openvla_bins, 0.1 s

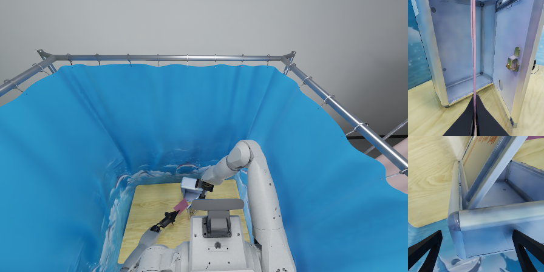R -4 401 1207, -14 50 85, -96 -28 1, 90. L -206 604 1239, 74 -47 48, 67 56 -50, 1. Camera 1440, 3 -69 -72

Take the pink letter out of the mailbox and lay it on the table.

128 128 128 128 128 128 252 117 134 116 129 122 131 0
